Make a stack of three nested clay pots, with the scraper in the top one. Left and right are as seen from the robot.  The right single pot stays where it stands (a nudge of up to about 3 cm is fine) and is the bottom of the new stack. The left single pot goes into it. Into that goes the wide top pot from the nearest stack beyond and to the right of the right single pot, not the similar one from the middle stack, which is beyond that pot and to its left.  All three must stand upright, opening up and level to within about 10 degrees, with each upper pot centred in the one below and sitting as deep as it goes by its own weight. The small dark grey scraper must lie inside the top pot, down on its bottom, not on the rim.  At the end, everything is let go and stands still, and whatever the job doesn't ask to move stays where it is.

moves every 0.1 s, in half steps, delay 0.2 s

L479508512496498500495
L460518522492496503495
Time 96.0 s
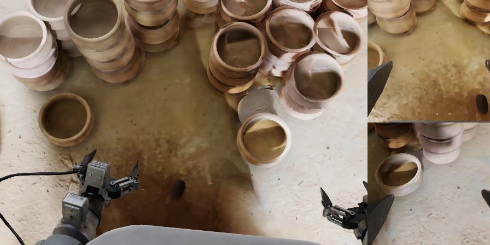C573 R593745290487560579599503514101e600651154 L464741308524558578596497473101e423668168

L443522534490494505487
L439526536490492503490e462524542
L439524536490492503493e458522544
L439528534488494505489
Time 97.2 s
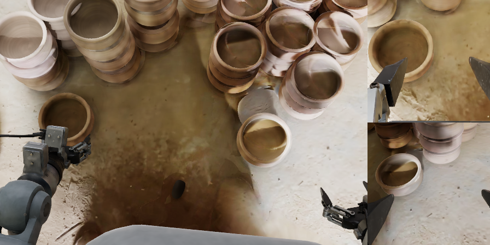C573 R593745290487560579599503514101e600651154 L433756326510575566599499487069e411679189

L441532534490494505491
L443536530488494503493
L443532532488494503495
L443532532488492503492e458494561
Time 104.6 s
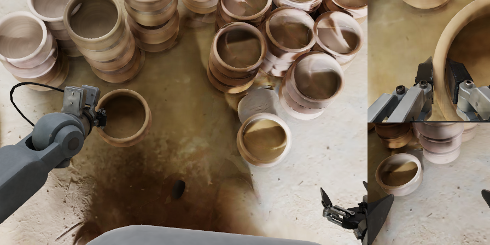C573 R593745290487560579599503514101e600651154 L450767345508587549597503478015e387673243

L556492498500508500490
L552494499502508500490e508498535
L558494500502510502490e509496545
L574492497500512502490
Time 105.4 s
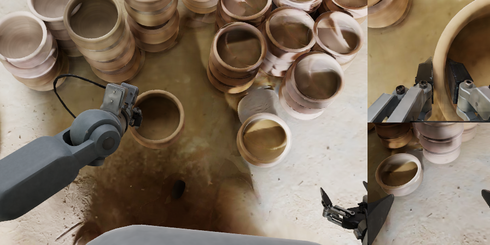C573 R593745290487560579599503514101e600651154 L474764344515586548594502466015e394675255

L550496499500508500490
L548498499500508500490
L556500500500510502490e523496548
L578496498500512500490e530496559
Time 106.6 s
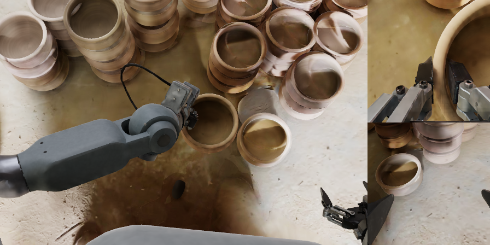C573 R593745290487560579599503514101e600651154 L510762342525586544585502448015e410676278

L547498505502508502490
L545502504500508502490
L556506500500510502490e544488540
L576500498500512500490e555484549
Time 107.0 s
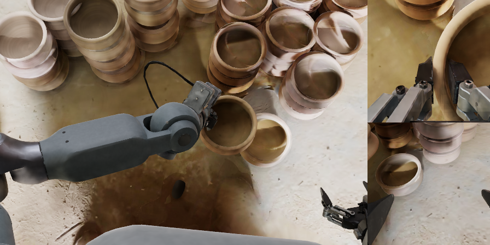C573 R593745290487560579599503514101e600651154 L520762342526587542582503443015e417675284

L549500503502508502490
L543502506502506502490
L557506502500508502490e550484535
L574502501500512502490e561478544
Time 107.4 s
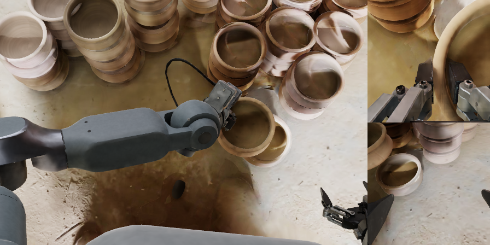C573 R593745290487560579599503514101e600651154 L534762341530587540578502438015e427673291

L547498505502508502490
L529518507502506502490
L526534503e536488518
L532534501500506502490e542486522
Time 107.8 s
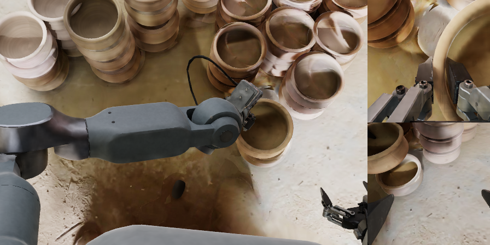C573 R593745290487560579599503514101e600651154 L544764341532586539575502434015e435671296

L521520504
L503520510
L499524506
L498524502e511492509
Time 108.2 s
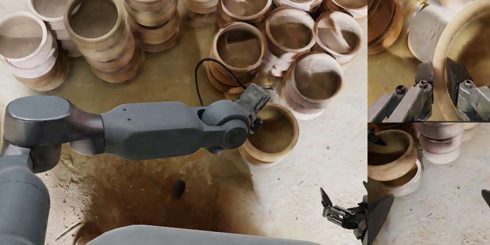C573 R593745290487560579599503514101e600651154 L548768342533586538573502432015e440670298

L498522498e511490509
L496518502
L499516506
L498516504
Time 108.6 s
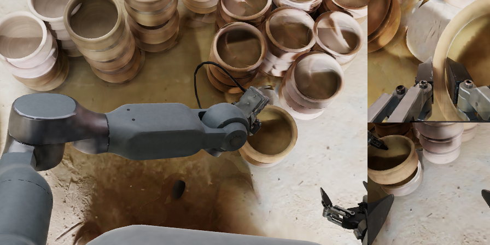C573 R593745290487560579599503514101e600651154 L548772341533587537573502432015e442670299

L500516502
L498512500
L498506500
hold
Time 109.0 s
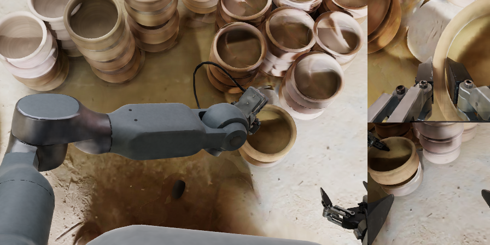C573 R593745290487560579599503514101e600651154 L548774342533587538573502432015e443670299

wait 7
L506508497
L509516493502500502490
L507512493502500502525
L502506496500500500525
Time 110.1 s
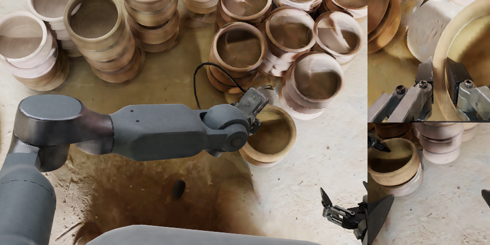C573 R593745290487560579599503514101e600651154 L549775342532586539573503432015e444671298

L498500502500498500521
L494502503500498500507
L494502501
L496504498
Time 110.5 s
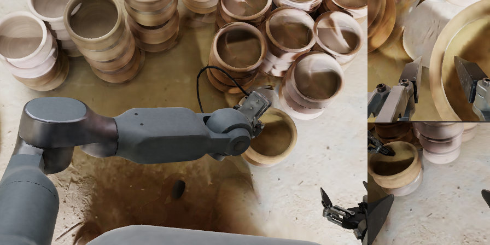C573 R593745290487560579599503514101e600651154 L550775341533586539573503432038e444672298

L494504499
L494504499
L491478495
L487450489
R503498514498502500500 L480434482498506500500
R505496528496506500500 L477432474498510500500
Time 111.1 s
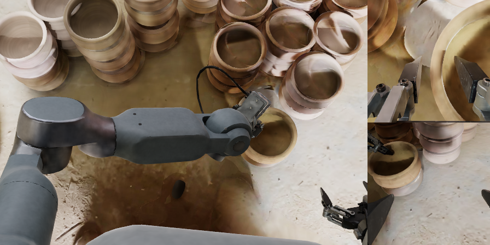C573 R593745290488561578599503513101e600652154 L549770340532586539573503432038e441670299

R503492530 L478450480500506502500
R503488546494506499489 L471484467500518502505e462460518
R508490561488510499489 L453512454498530502505e450450521
R502480556496506500492 L451518473498522504500
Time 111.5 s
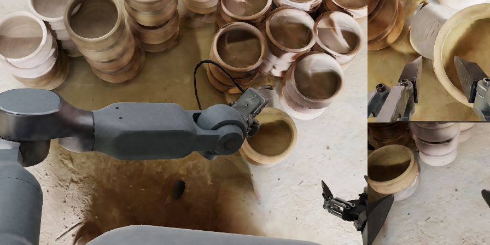C573 R595745297492565575600504507096e601657158 L544762334536586535566503425041e433664301

R503484554496506500490 L457516470498522504505
R508494559488510499491 L456518458498530502505
R506486558494508499493 L450522467498522504500
R504486560496508498490e530530557 L452520467498522504505e477460514
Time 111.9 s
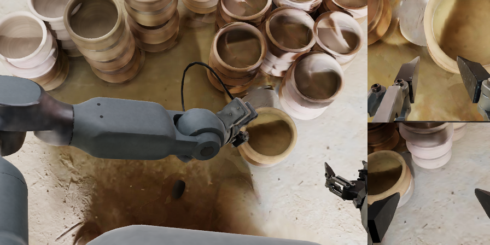C573 R597744306496570571600504501085e603664165 L537765328541587528552503415046e427658303

R508496561490510499492e535532573 L452520459498528504500e478454516
R508492556492506499494 L449520471499522506500
R508494556494508499491 L450520467498522504505
R510502561490510499492e539520585 L450520459498530502505
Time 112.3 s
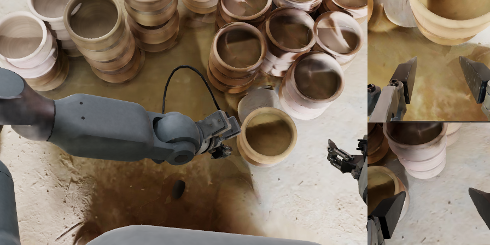C573 R598742318502574567600503495075e609671179 L528769320543588520536503407051e421651305

R506496556492508501494e550500577 L450522467498522504500
R514498555492506497492 L453520471498520504505
R508506559488510499493 L452520459498528502500
R511500553492508497495e549484584 L451520469498520504500
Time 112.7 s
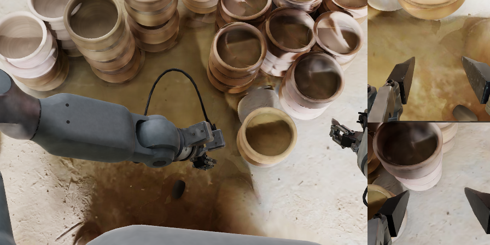C573 R599742329505578562599503487065e616673194 L521773313545588511517503402057e417647305

R516500555492508497492e539484585 L451522469498520504505
R512510559488510499493 L450522461498528504505
R516500555494508497495 L451520469499522506500
R513502549494508497492e513490571 L455518476498518504505
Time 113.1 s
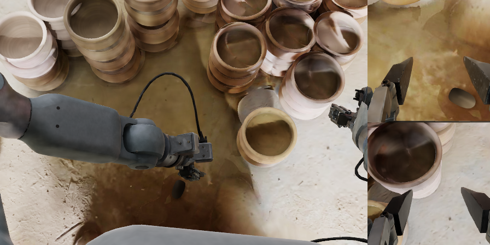C573 R601742339509582556598502481057e621672209 L513776306545589502501502400062e415644305

R506510544490508499493e513488573 L457516476498520502500
R513504547494506497495 L453520477498518504500
R516502535496506498500 L464514486500512504500
R502508520496504500495e508486537 L471512489500510502500
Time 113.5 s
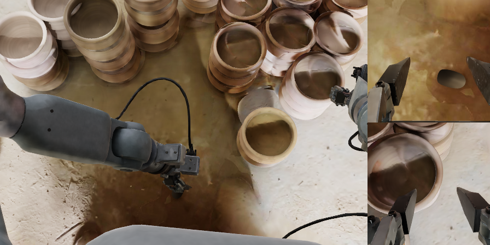C573 R603743349514585552597499475049e624671224 L506779299544590495486501401066e415642306

R504504518496504498495e514478535 L475510488500510502500
R510502515 L475510492500508504500
R507500513 L479508494500506502500e491502495
R505502512498502500500e512478523 L481508494500506502500e489502493
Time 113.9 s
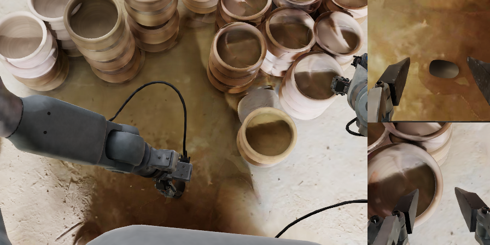C573 R603743352515586549596499474045e624669230 L502781297543590492480501402066e414641306

R501504512e515472529 L481508494500504502500
R509500513498502498500 L483508492498504502500
R509502509 L483508492498504502500
R502502504e508484515 L486506499
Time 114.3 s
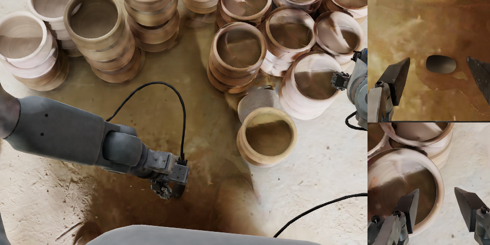C573 R604744354515586548596499473045e626666234 L500781295542590490475501403066e414641306

Re509484511 L490504501
L492504503
L492502503
L492502503
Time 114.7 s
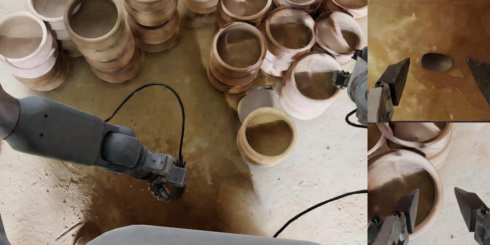C573 R604744355515587548596498472045e627665236 L499782295542590489474500403066e414641305

L494502501
L494502501
L492502501
L492502501
L494502501
L494502503
L494502501
L494502501
L494502503
L494502503
L494502501
L492502501
L494502503
L494502503
L494502501
L492502501
L494502503
L494502503
L494502501
L492502501
R505524506 L494502503
R507548511 L494502503
R509570511 L494502501
R507576513e489502533 L492502501
R509562511e495492535 L494502503
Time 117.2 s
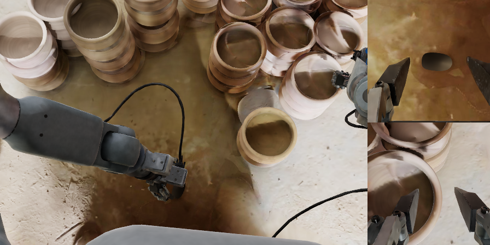C573 R605751357515586548596498473045e626665238 L499782295542590489474500403066e414641305

R511544507 L494502503
R504522504498502498460 L494502501
R498510500498502500460 L492502501
R496502502500500500467 L494502503
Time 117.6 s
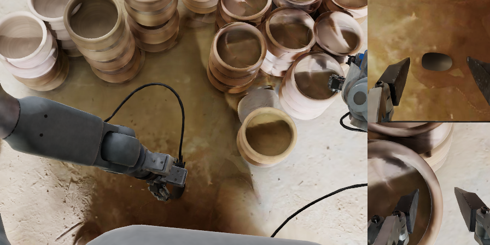C573 R607760358516587548596498472034e625665241 L499782295542590489474500403066e414641305

R498502500500500500486 L494502503
R498502500500500500488 L494502501
R498502500500500500488 L492502501
R498502500500500500488 L494502503
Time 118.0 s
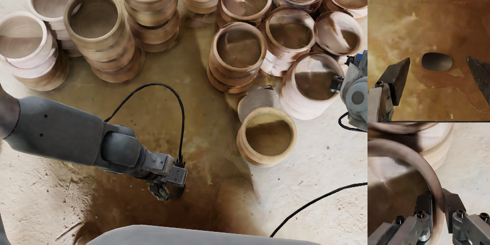C573 R607761358516587547596498472013e625665241 L499782295542590489474500403066e414641305

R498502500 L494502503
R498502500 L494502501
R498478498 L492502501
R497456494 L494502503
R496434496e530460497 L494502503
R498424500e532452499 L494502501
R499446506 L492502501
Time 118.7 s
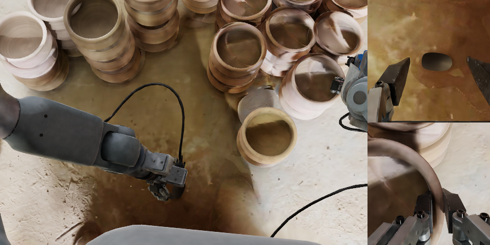C573 R607756356516588546596498471013e626663241 L499782295542590489474500403066e414641305

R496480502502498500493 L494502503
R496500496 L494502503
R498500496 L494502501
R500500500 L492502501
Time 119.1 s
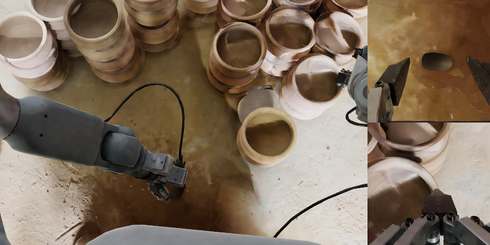C573 R606749357516586548596498472000e629659241 L499782295542590489474500403066e414641305

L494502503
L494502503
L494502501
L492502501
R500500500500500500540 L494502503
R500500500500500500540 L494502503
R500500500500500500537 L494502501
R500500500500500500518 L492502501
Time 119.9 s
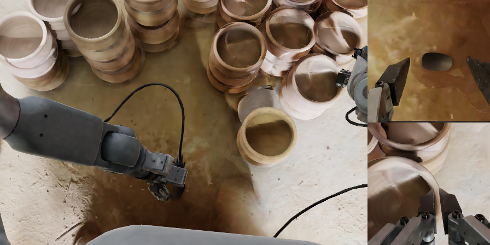C573 R606749357516586548596498472026e629659241 L499782295542590489474500403066e414641305

R500500500500500500506 L494502503
L494502503
L494502501
L492502501
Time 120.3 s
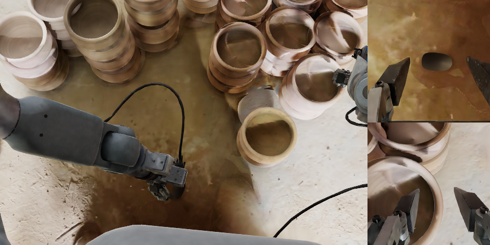C573 R606749357516586548596498472044e629659241 L499782295542590489474500403066e414641305

L494502503
R502518498 L494502503
R502538496 L494502501
R501552492 L492502501
R499554492 L494502501
R502544496e495500515 L494502503
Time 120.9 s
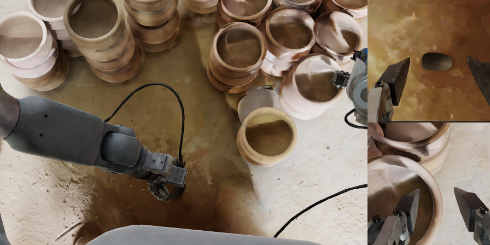C573 R607754357516586548596498472044e628660241 L499782295542590489474500403066e414641305

R502534498e500494516 L494502501
R502516500498500500460 L494502501
R504504502500500500460 L494502503
R496500502500500500468 L494502501
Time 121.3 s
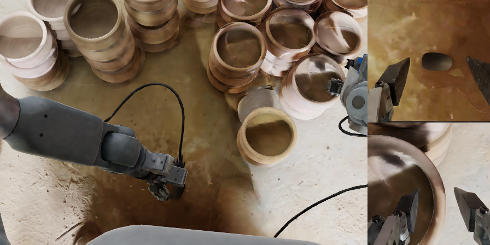C573 R607761357516587547596498472023e627660243 L499782295542590489474500403066e414641305

R498500500500500500487 L494502501
R498500500500500500489 L494502503
R498500500500500500489 L494502501
R498500500500500500489 L494502501
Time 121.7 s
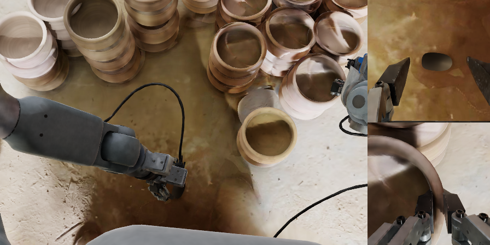C573 R607761357516587547596498472012e628660243 L499782295542590489474500403066e414641305

L494502503
L494502501
R498478498 L494502501
R498454496 L494502503
R498434500 L494502501
R499422508 L494502501
R497446510 L494502503
R497472510 L494502501
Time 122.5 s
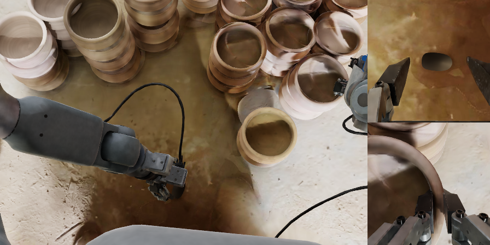C573 R607751355516587546596497472012e630657241 L499782295542590489474500403066e414641305

R499490506 L494502501
R501492506 L494502503
R503492506 L494502503
R502494504 L494502501
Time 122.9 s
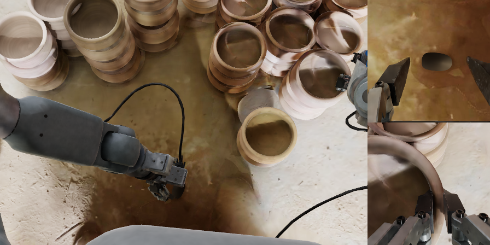C573 R606750355516587547596498472012e631656241 L499782295542590489474500403066e414641305

R502496502 L492502501
L494502503
L494502503
L494502501
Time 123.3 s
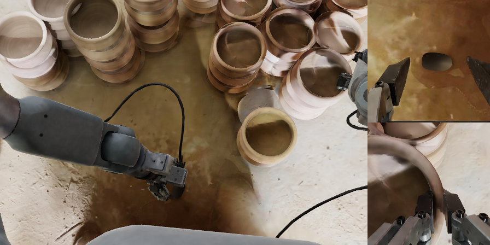C573 R607749355516587547596498472012e631656240 L499782295542590489474500403066e414641305

L492502501
L494502501
L494502503
L494502501
L494502501
L494502503
L494502501
L494502501
L494502503
L494502501
L494502501
L494502503
L494502501
L494502501
L494502501
R480500482 L494502501
R462500462 L494502503
R442504448 L494502501
R438506444498500502490 L494502501
R440506444 L496502500
R442506444 L496502502
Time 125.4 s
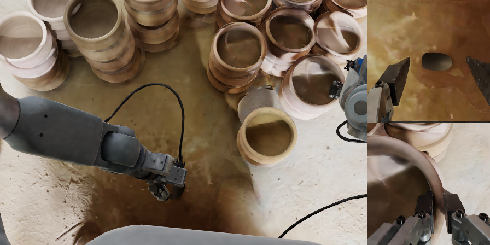C573 R599749348516587547596498471012e631656238 L499782295541590489474500403066e414641305

R442506442500500500490 L496502502
R442506442
R440510442
R438510442498500500490
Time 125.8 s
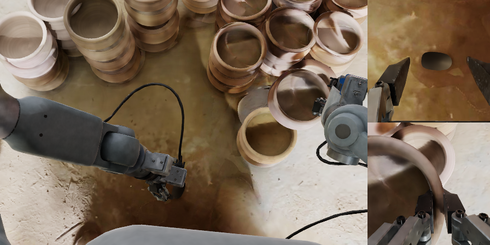C573 R588749336517586548595498469012e631658234 L499782295541590489474500403066e413641305

R438512444
R454508466
R472522477
R480534480
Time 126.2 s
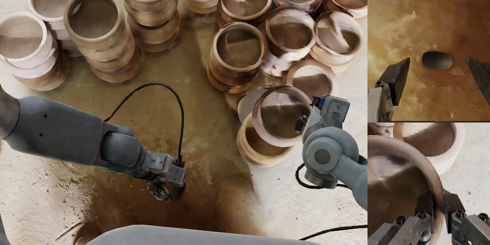C573 R579750328517587547595498469012e630661233 L499782295541590489474500403066e413641305

R477542474
R482530480
R493524493
R496526496
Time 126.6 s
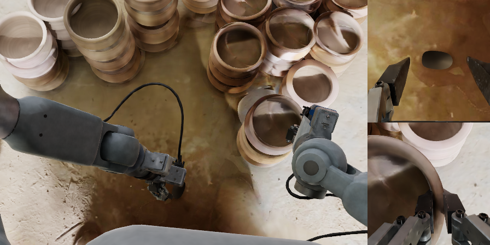C573 R576756325517586547595498469012e628663232 L499782295541590489474500403066e413641305

R497528494
R495524494
R496520496
R495520494
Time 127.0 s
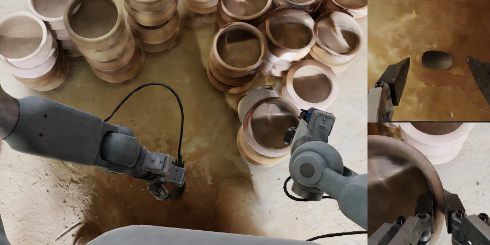C573 R576759325518586547595498469012e627665232 L499782295541590489474500403066e413641305

R495522494
R495518494e491514493
R495512494e493512493
R496508496
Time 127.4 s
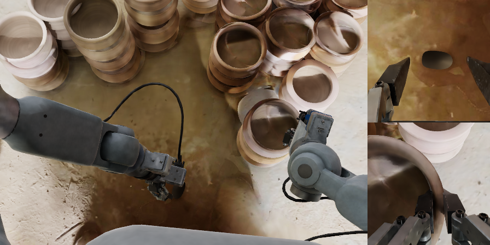C573 R576762325518586547595498469012e627666232 L499782295541590489474500403066e413641305

R496506496
R496506496
R498506496
R498506496
R498506496
R498506496
R497506494
R497504494
R498504496
R498504496
R498504496
R498504496
R498504496
R500502496
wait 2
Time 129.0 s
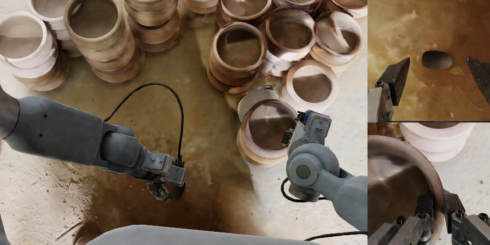C573 R576762325517586547595498469012e626667231 L499782295541590489474500403066e413641305

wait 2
R500502496500502502527
R500502496500502502527
R499476492500502500523
R497446488500500500508
R501428486502496500500
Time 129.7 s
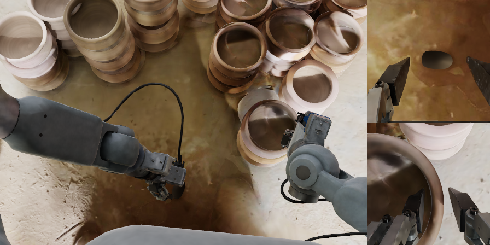C573 R576760323517587546595498468037e628665230 L499782295541590489474500403066e413641305

R506424483504494500500
R508436483502494500500
R524452477506484501500
R543464470510474501500
